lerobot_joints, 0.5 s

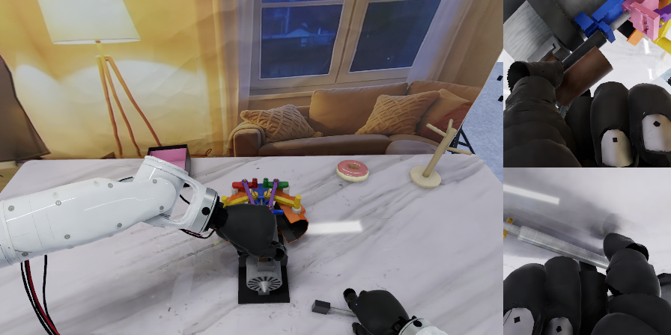R joints -122 -48 81 -108 -58 -4 5, 322 -232 12, 4 31 -95, -99 17 2, 25, tips -55 -113 190, -44 -147 200, -50 -116 104, -25 -109 113, -14 -106 108. L joints 24 -50 -1 -93 74 -38 19, 395 -31 178, 2 -25 -97, 7 -97 25, 23, tips -18 119 208, -7 141 206, -23 116 122, -2 109 119, 11 106 111. Camera 88 -19 703, 71 2 -70, 1 -100 -2
{"right_j1.pos": -122.2, "right_j2.pos": -48.5, "right_j3.pos": 80.6, "right_j4.pos": -107.9, "right_j5.pos": -58.3, "right_j6.pos": -3.9, "right_j7.pos": 5.2, "right_grip.pos": 26, "right_thumb_x.pos": -54.6, "right_thumb_y.pos": -113.2, "right_thumb_z.pos": 189.7, "right_index_x.pos": -44.2, "right_index_y.pos": -146.7, "right_index_z.pos": 200.0, "right_middle_x.pos": -49.8, "right_middle_y.pos": -115.8, "right_middle_z.pos": 103.7, "right_ring_x.pos": -25.4, "right_ring_y.pos": -108.6, "right_ring_z.pos": 112.9, "right_little_x.pos": -14.0, "right_little_y.pos": -106.4, "right_little_z.pos": 107.5, "left_j1.pos": 24.1, "left_j2.pos": -50.4, "left_j3.pos": -0.7, "left_j4.pos": -92.7, "left_j5.pos": 74.1, "left_j6.pos": -37.7, "left_j7.pos": 19.4, "left_grip.pos": 25, "left_thumb_x.pos": -18.2, "left_thumb_y.pos": 119.2, "left_thumb_z.pos": 207.9, "left_index_x.pos": -7.3, "left_index_y.pos": 140.9, "left_index_z.pos": 205.6, "left_middle_x.pos": -23.3, "left_middle_y.pos": 116.2, "left_middle_z.pos": 121.6, "left_ring_x.pos": -2.4, "left_ring_y.pos": 109.3, "left_ring_z.pos": 119.1, "left_little_x.pos": 11.2, "left_little_y.pos": 105.9, "left_little_z.pos": 111.2}

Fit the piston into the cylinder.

{"right_j1.pos": -121.1, "right_j2.pos": -49.2, "right_j3.pos": 79.6, "right_j4.pos": -108.0, "right_j5.pos": -58.9, "right_j6.pos": -3.3, "right_j7.pos": 6.2, "right_grip.pos": 0, "right_thumb_x.pos": -47.9, "right_thumb_y.pos": -119.9, "right_thumb_z.pos": 187.4, "right_index_x.pos": -38.2, "right_index_y.pos": -134.9, "right_index_z.pos": 192.6, "right_middle_x.pos": -49.8, "right_middle_y.pos": -115.8, "right_middle_z.pos": 103.7, "right_ring_x.pos": -25.4, "right_ring_y.pos": -108.7, "right_ring_z.pos": 112.8, "right_little_x.pos": -14.0, "right_little_y.pos": -106.4, "right_little_z.pos": 107.5, "left_j1.pos": 24.1, "left_j2.pos": -50.7, "left_j3.pos": -0.7, "left_j4.pos": -92.8, "left_j5.pos": 73.8, "left_j6.pos": -37.6, "left_j7.pos": 18.7, "left_grip.pos": 0, "left_thumb_x.pos": -18.6, "left_thumb_y.pos": 119.4, "left_thumb_z.pos": 207.9, "left_index_x.pos": -7.3, "left_index_y.pos": 141.0, "left_index_z.pos": 205.6, "left_middle_x.pos": -23.3, "left_middle_y.pos": 116.2, "left_middle_z.pos": 121.6, "left_ring_x.pos": -2.4, "left_ring_y.pos": 109.3, "left_ring_z.pos": 119.1, "left_little_x.pos": 11.3, "left_little_y.pos": 105.9, "left_little_z.pos": 111.3}
